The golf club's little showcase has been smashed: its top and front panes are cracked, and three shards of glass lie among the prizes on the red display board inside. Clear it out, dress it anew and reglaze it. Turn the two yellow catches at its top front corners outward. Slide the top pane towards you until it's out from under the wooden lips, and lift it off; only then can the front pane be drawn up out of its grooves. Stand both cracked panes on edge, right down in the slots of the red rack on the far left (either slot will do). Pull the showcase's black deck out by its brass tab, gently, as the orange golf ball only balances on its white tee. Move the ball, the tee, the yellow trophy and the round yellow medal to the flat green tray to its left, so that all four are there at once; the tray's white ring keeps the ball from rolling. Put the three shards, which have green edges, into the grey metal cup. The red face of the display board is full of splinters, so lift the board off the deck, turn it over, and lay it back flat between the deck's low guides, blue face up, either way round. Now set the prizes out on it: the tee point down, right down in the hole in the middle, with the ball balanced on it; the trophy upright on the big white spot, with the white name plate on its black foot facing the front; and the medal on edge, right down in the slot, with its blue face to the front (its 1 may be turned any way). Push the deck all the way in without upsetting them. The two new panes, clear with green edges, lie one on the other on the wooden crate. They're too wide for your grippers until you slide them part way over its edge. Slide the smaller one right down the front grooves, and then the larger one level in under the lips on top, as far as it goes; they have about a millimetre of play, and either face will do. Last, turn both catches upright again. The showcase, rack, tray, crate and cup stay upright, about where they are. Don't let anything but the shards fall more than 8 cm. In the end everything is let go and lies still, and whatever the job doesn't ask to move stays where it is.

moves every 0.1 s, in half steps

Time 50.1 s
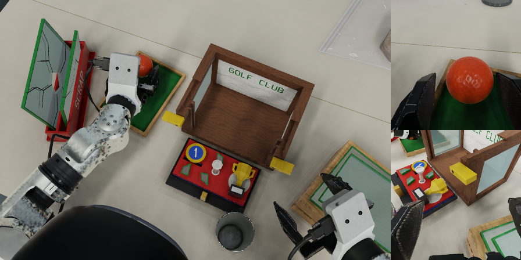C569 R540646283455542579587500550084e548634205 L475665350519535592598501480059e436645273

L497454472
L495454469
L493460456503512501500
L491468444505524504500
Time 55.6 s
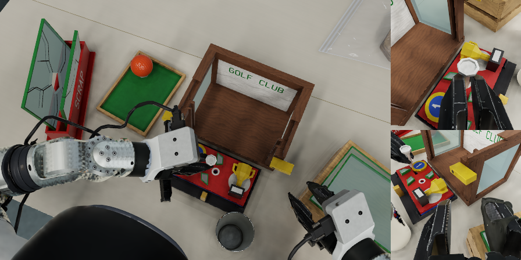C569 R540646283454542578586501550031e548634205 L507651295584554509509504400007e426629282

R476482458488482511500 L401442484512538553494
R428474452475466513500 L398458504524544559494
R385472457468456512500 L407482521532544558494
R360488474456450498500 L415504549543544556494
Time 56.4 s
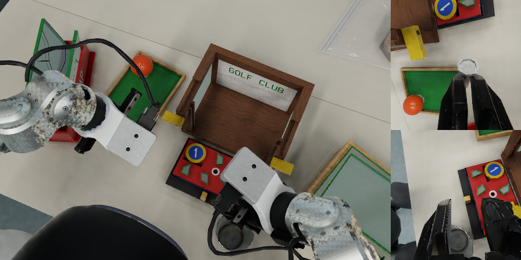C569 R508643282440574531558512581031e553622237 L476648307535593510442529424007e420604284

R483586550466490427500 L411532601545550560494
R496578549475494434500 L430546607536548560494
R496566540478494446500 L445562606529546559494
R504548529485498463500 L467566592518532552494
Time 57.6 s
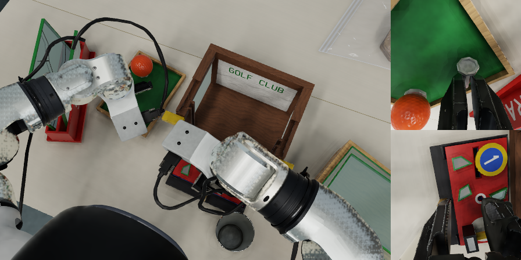C569 R506657291478597514555500584031e541609258 L465670332488597523408498461007e435615294

R501496506 L499502507e502492504
R500496504 L501496506e501490502
L500498504
L500496504
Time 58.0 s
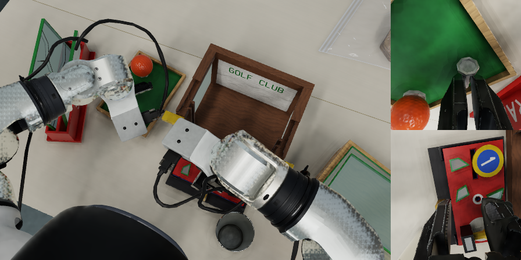C569 R506657292479597514555500584031e541608258 L465671333487596524408498461007e435615294

L501496506
L501496506
L500496504
L501496502
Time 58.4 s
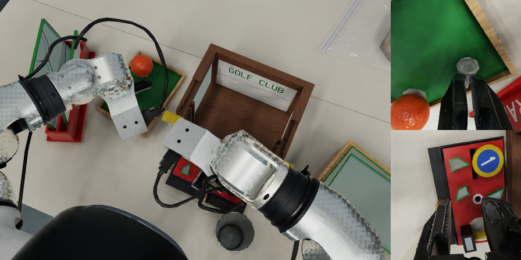C569 R506657292479597514555500584031e541608258 L465671333488596524408499460007e435615294

L503498501
hold
hold
hold
hold
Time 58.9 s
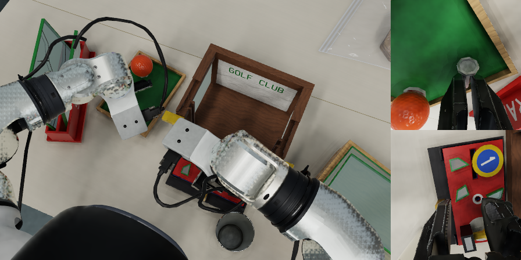C569 R506657292479597514555499584031e541608258 L465671333488596524409499459007e435615294

R496516500499492503500 L500500500500500500520
R492532502499484503500 L500500500500500500520
R494540501501486502500 L500500500500500500514
R497538504502492499500
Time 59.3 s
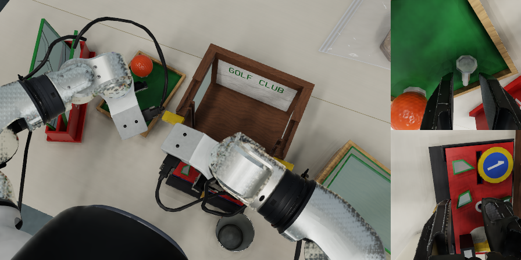C569 R505661292477596513549500587031e541608258 L465670333488596524409499459025e435614294

R500526500 L500484500
R501512502 L502470499
R500506500 L504460498499502498500
L503460496
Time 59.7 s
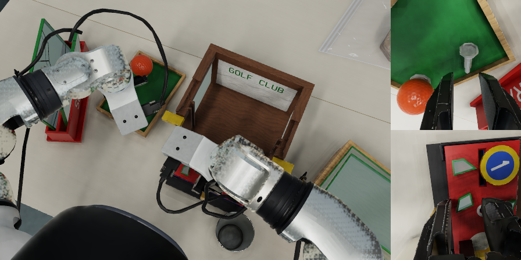C569 R505663292477596513549500587031e541609258 L465665334489596525409501459025e434612294

Re501490502 L492458481491494491500
Re501488502 L481454467484484486500
L495452448471470475500
L522456434462462466500e478468489
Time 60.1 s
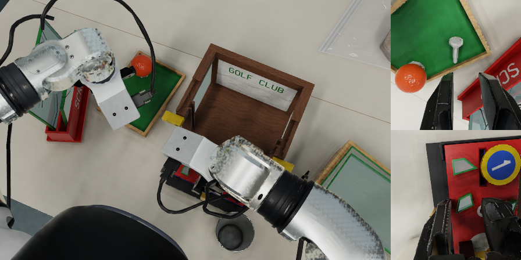C569 R505664292477596513549500587031e541608258 L464657329497599515415505448025e430608292

L543462428455456462500e488472495
L551470426453454462500
L558482425449454463500
L560478433454454463500
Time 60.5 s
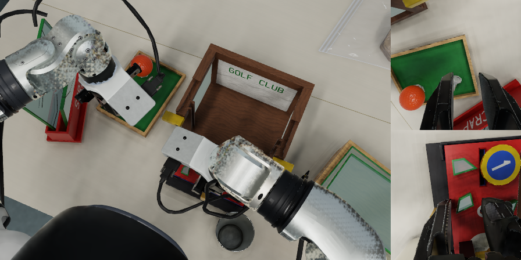C569 R505664292477596513549500587031e541608258 L473651317520598491434506426025e429605292

L554480447462462470500
L545484456470470477500
L528490472481480485500
L518494479485486490500
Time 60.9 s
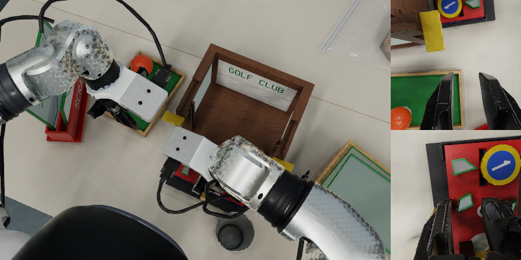C569 R505664292477596513549500587031e541608258 L480648311534592480448501415025e429605292

L510498488493494495500e497490499
Re501490502 L503500494e497490499
Re501490502 L497506495
L497508495
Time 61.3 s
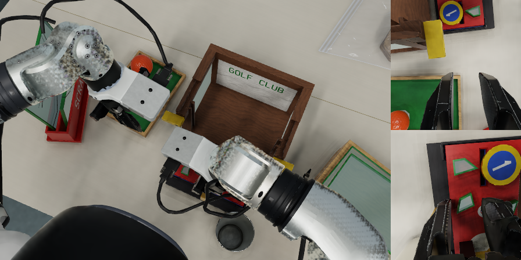C569 R505664292477596513548500587031e541607258 L481647310537591479450501414025e429604291

L498504496
L496504497
L496504497
L499502498
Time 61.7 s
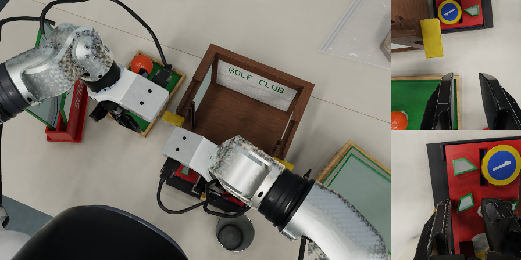C569 R505664292477596513548500587031e541607258 L481648310536591479450500414025e429604291

hold
hold
R500500500500500500479 L500500500500500500522
R500500500500500500479 L500500500500500500522
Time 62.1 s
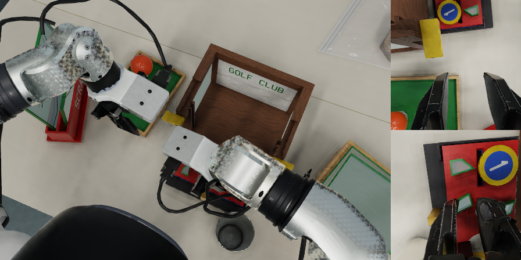C569 R505664293477596514549499587018e541607258 L481648310536591479449500414040e428604291

R499500498500500500489 L500500500500500500512
R499500498500500500495
R499500498500500500495
R499500498498500501495
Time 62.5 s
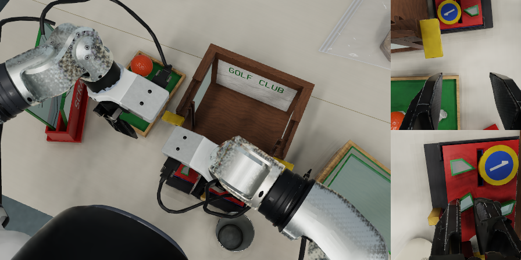C569 R505664293477596514549499587015e541607258 L481648310536591479449500414046e428604291

R500500500500500500505
hold
hold
R500480500
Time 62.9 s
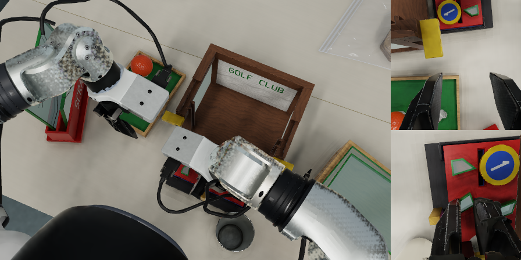C569 R505664292477596513549500587015e541606258 L481648310536591479449500414046e428604291

R500460500
R506418486503494505500
R514390470503490510500
R525398431506476520500 L491494482502514504500
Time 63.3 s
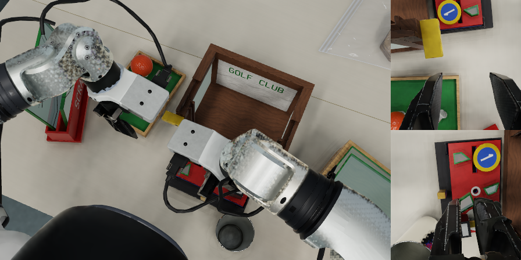C569 R509650289474595514546500589015e546599253 L481648309536591479449500414046e428604291

R530418403509464527500 L483488464505526509500
R528458393511456530500 L485486438513550520500
R517484399513454529500 L494488424519566528500
R508518433511464521500 L533522438537554537500
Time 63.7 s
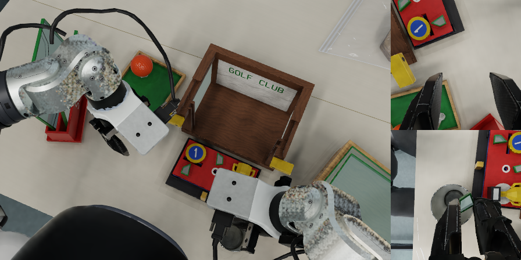C569 R516643271455589512530503595015e559595232 L480645299519596478427499432046e431602292

R505538461508476511500 L567556456553534540500e621496550
R495544487507484505500 L580564494545516530500e632498541
R503540496505494502500 L567552533533504521500
R503522501 L553538554515498512500
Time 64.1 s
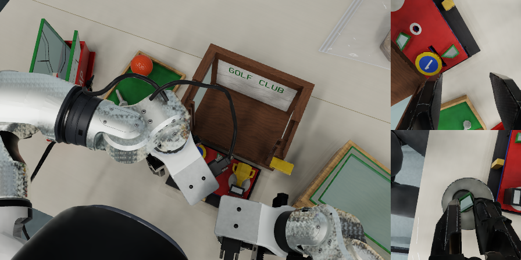C569 R516649267450586510521501598015e560598226 L494654295501600497417499444046e450602298

R503510501 L553522558509502504500
R501504502 L539510549
R503504501 L530504536
R503504501 L516500521e517486498
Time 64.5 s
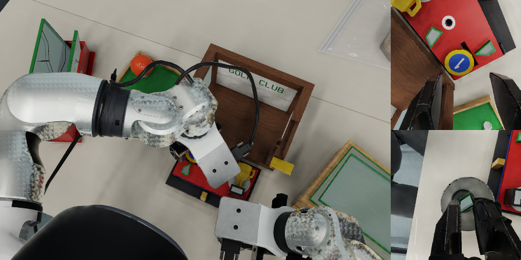C569 R516650268450586510521500598015e560598226 L501657302501600499417500445046e457603298

L508498511e511484499
L503498505
hold
L503496505
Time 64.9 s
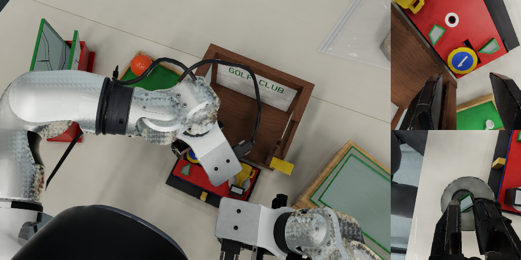C569 R516650268450586510521500598015e560598226 L501657303500600500416500445046e458602298

L502496504
L502498504
hold
hold
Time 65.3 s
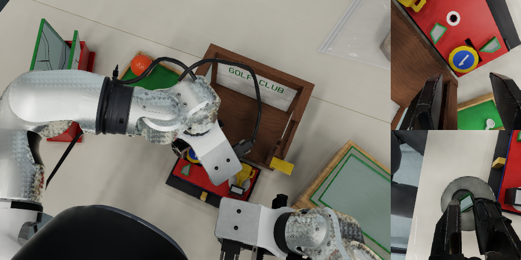C569 R516650268450586510521500598015e560598226 L501657303500600500416500445046e458602298

R500500500500500500514 L503516501
R500500500500500500512 L504536500
R500500500500500500507 L502546499
L499544503
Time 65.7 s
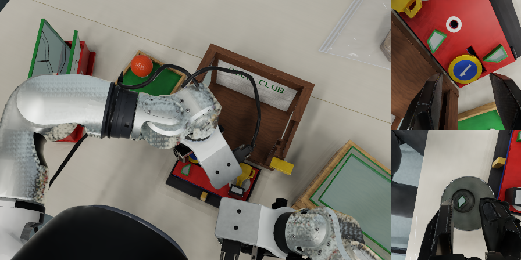C569 R516650268450586510521500598027e560598226 L502662303500600500417500445046e459604298

R501490502 L499526503
R502482504 L501512502
R515470512499510498500 L501504502
R531462520499518498500
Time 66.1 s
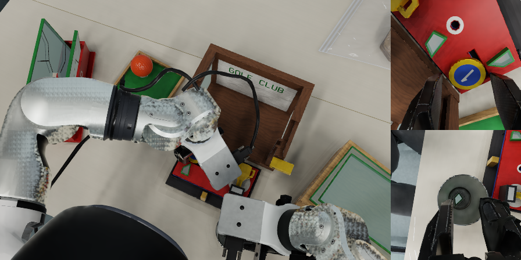C569 R518647269452587512523499597027e560597225 L502664303500600500417500445046e459606298

R555446532498534496500
R570434543497542495500
R577426548495548496500
R579428547495548496500
